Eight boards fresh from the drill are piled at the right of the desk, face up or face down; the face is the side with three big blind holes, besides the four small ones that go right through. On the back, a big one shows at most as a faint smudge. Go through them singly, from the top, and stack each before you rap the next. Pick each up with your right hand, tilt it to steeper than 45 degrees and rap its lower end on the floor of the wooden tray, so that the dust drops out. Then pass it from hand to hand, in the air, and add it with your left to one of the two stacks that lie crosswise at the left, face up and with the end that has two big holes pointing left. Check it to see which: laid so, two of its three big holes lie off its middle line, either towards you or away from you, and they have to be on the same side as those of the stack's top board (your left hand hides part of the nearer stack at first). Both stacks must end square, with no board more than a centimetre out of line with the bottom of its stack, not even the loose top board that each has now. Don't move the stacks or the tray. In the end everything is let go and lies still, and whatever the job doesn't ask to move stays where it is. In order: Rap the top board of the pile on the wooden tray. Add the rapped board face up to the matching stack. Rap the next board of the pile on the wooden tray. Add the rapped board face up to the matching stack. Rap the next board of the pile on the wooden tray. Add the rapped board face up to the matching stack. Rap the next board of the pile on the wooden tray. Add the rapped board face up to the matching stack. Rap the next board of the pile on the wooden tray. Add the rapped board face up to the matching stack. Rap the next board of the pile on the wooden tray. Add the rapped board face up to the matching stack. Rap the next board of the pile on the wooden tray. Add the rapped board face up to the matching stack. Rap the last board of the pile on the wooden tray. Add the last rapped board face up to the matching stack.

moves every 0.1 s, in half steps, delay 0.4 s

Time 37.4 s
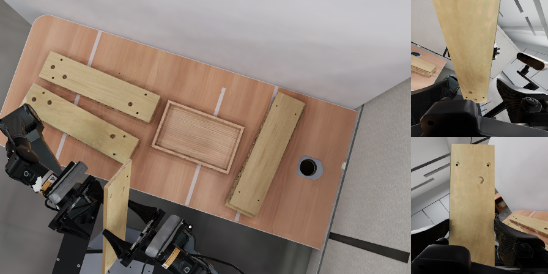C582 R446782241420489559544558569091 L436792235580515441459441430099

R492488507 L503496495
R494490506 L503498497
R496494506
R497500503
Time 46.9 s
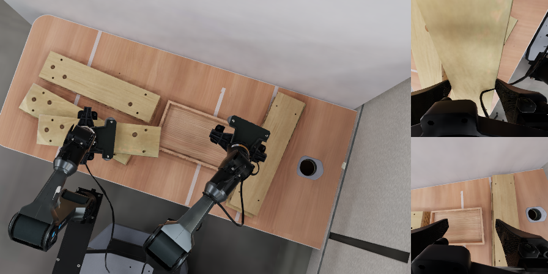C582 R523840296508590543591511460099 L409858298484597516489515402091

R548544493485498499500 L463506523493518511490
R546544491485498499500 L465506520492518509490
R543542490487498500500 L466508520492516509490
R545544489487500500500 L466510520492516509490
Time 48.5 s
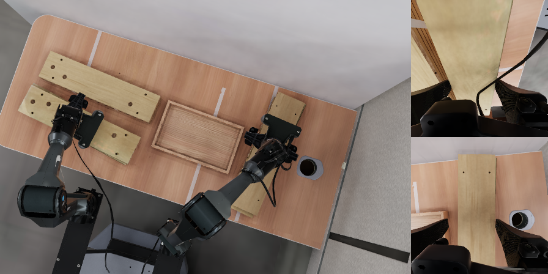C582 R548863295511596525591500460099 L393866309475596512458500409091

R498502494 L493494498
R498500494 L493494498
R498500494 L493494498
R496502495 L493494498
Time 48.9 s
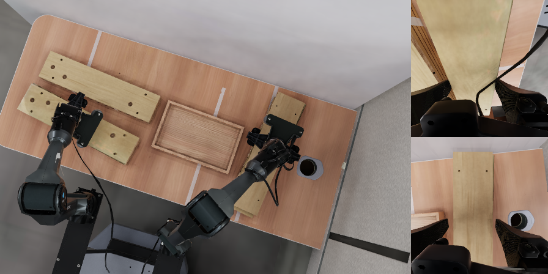C582 R549864294510597524591500459099 L392866310474596511456499410091

R496502495 L495494497
R496502495 L497496499
R494502496 L497496497
R495502497 L499498496
L499498496
hold
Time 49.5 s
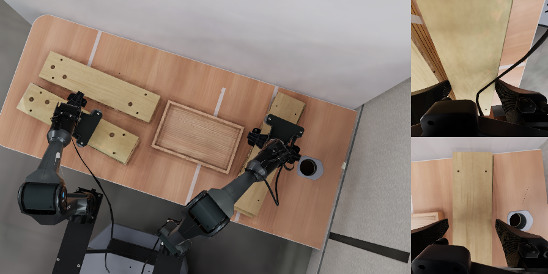C582 R550864294511597524592500460099 L392866310474596512456499410091

hold
hold
hold
hold
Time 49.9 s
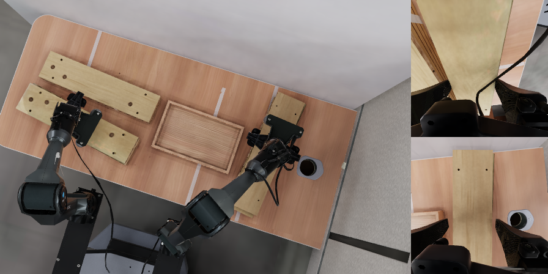C582 R549864294510597523592500460099 L391866310474596511456498410091

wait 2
R498506501 L498506501500502500490
R496512501497500499500 L499512503
R496518501 L499516503
R499520503 L498522501
R499520504 L500526500
R500520506 L501530496
R501514504 L501524496
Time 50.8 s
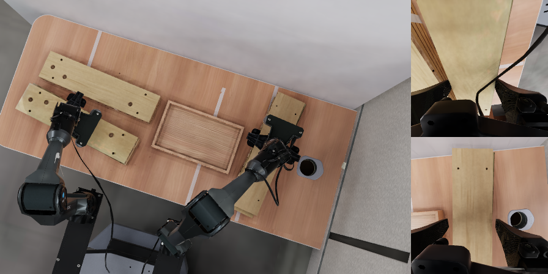C582 R549865293510597522592500460099 L391865310474596511456498410091

R499508504 L501520496
R499504504 L501514496
R502502506 L502514493
R502502506 L502514493
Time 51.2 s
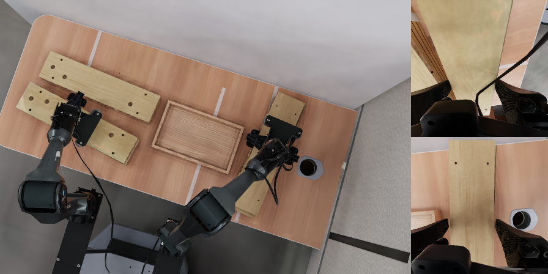C582 R549868293510597521591500459099 L391867311473596512455499411091

R502500506 L502514493
R499500504502498499460 L501510496498500501514
R499502503501500502460 L501506497500500500509
R498500501501500502460 L499504498500500500508
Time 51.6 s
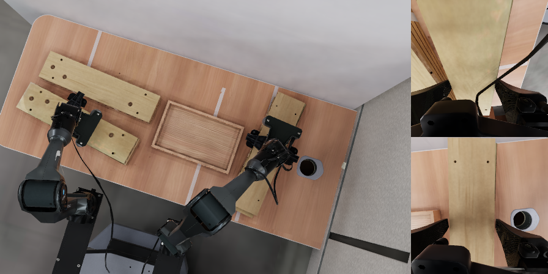C582 R549868293510597521591500459099 L391868311473596512455499411091

R500500500500500500460 L501504497
R500492500500500500460 L501494497
R500484500 L501486497
R500462500 L499464498
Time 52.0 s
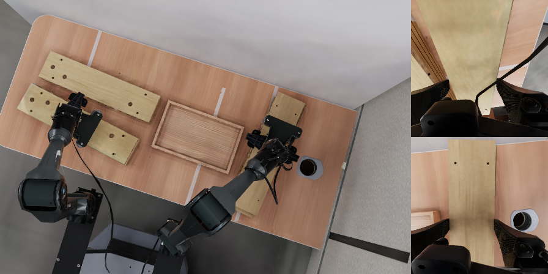C582 R549868293510597521591499459091 L391869310473596512455499411099

R500438500 L500440500
R501442502 L501446502
R503454503 L502466499
R503468503 L504486499
R503476501 L504490499
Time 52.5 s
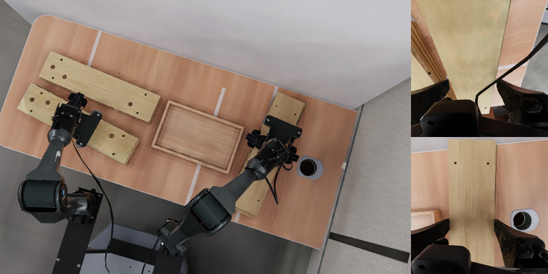C582 R549867293508598520592500460091 L390866310473595512455498411099

R503476501 L503490501
R504476501 L503490501
R504480501 L503492501
R503486501 L503494501
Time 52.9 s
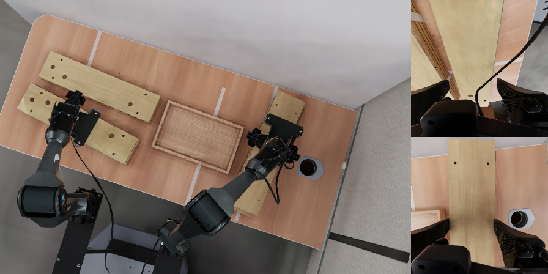C582 R549864293508598520592501460091 L390863310473595511455498411099

R500494500
hold
hold
hold
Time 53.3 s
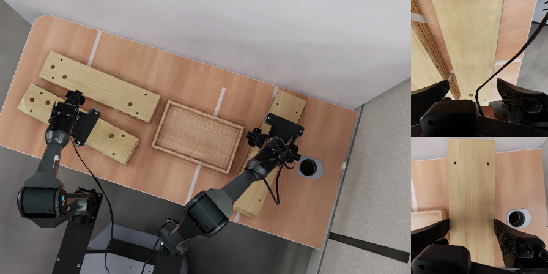C582 R549861294510597521592500460091 L391862310473596512455498411099

R483484499505500496490 L511496490499498498500
R468466498512498492490 L523492480501498496500
R449452500519498487490 L536492469499496492500
R442446504523498486490 L546498462497494491500
R452456507522500489490 L540506462495494491500
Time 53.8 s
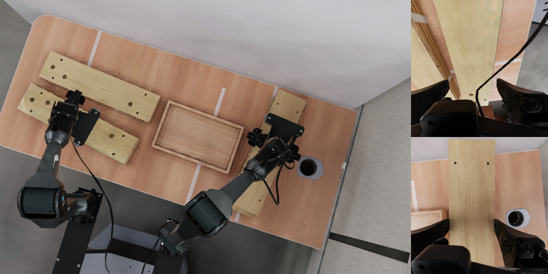C582 R549860294510597522592499460091 L391861310473596512456499410099

R450456514523500488490 L542508456495492491500
R447452519527500485490 L548510453494492489500
R448454521529500486490 L546510455494492489500
R448450528531498486490 L549510452494492489500
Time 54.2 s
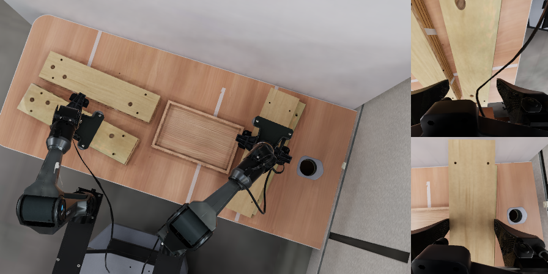C582 R541852293516594529592496462091 L396859307477596513457501410099

R448448534535498486490 L553510449496492489500
R451452535534498487490 L551510450496492489500
R448450540536498488490 L553510444494490487500
R447448543538496487490 L556510441494490487500
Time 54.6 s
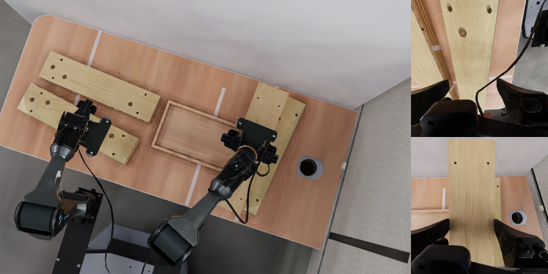C582 R532844294523588541592494462091 L403859301482598511460503409099

R454452540534496489490 L551510445494492487500
R457450542536494488490 L552510441494492487500
R454446545538494487490 L555510438493490485500
R462454538534494489490 L545508445494490487500
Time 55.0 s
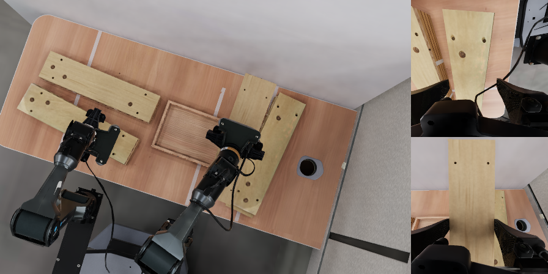C582 R522836299527579556593494464091 L412859294488599510463505407099

R461450540539492489490 L546508441494490487500
R458448544541490491490 L550506435493490485500
R464456539535492491490 L542506442494492487500
R463454542537490492490 L541504438493492485500
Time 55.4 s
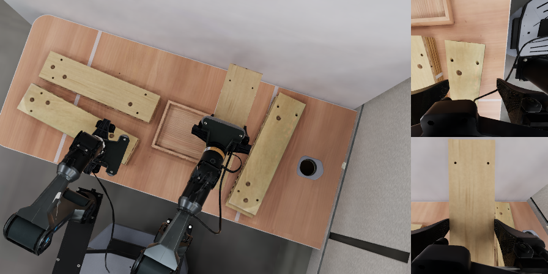C582 R513829305528566570594495466091 L421859286496600508467506406099

R459452543542488493490 L543502433492492484500
R468458536535490492490 L534504444492492488500
R467458534540490495490 L535500440490490489500
R463460535542488494490 L537496433491490484500
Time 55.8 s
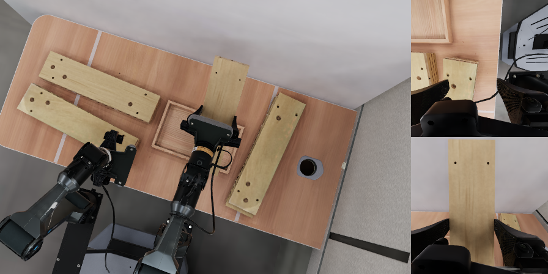C582 R506823311527552581595497470091 L429859278504600507471507405099

R471468528537492496490 L528498444492492488500
R475480525532492496490 L526494439489492487500
R477494525532492496490 L529490434489492485500
R484500520524494496490 L520494447490492489500
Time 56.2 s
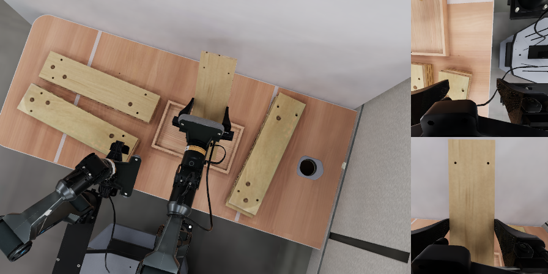C582 R500819316523536590597498476091 L436857269512599504474507404099

R492526513516496499490 L517490444487492487500
R499550509510498499490 L517484437487492485500
R500572506508500497490 L520474428484492482500
R502580506506500498490 L517468425481490481500
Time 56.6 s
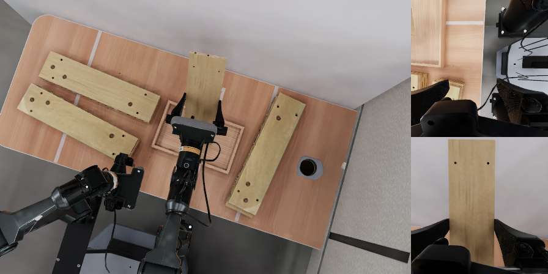C582 R496817320519522596598500481091 L442855260521598501477506403099

R503520503508500497490 L515460430480492479500
R503464501506502498490 L514454434480492477500
R504438499 L510448440479492475500
R505412503 L506446443477492474500
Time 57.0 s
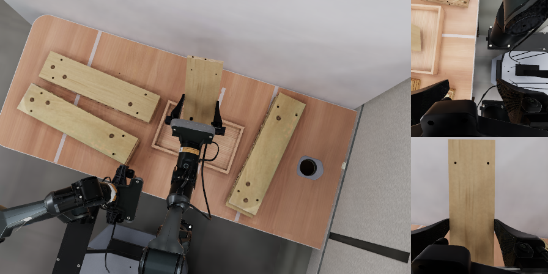C582 R495826321517519597598500482091 L445851250530595495480502402099

R485406488505498503490 L501442451477490474500
R467414471504494507490 L498442456475492475500
R451432455503490509490 L495444466475492477500
R448446450502488512490 L491450473478492478500
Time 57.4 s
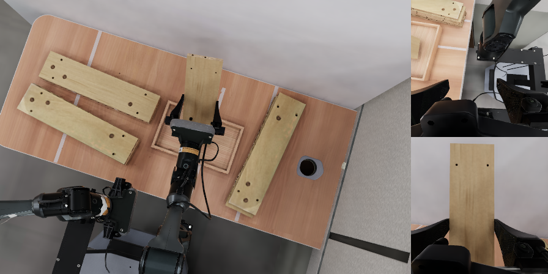C582 R494824320517519597598500482091 L446843239543589487482494402099

R450454451502488512490 L491456478480494479500
R451460449504488511490 L489458485483492480500
R448460445504486511490 L488456489481492481500
R446462440504486511490 L486456490481494481500
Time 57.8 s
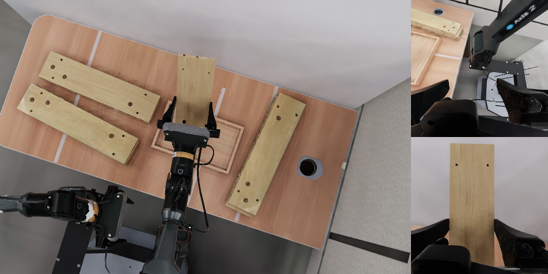C582 R489811315513519597599502487091 L445834232555580478485484402099

R463474458503490508490 L492468494485496486500
R465478457503490509490 L493468498485494486500
R462476449506488511490 L497460503485492482500
R454474437506484511490 L494452500482492478500
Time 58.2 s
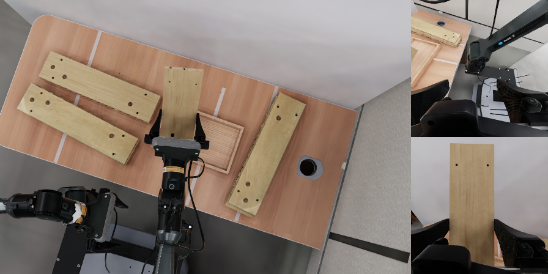C582 R480805306504520598599509494091 L443827230564572473486477404099

R467482452505488509490 L497460499487494481500
R471486451503488509490 L495460497486496484500
R470486442502486512490 L491458497484498482500
R464482430502484514490 L487452498481498481500
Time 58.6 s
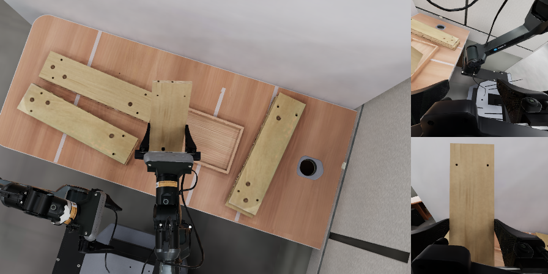C582 R473802297496520598599515501091 L440823229569565469486471405099

R474486452504488511490 L492464501487498485500
R479484448504488513490 L491462505489498485500
R480480439505488515490 L487458506486500484500
R479482431505486515490 L485454507484500482500
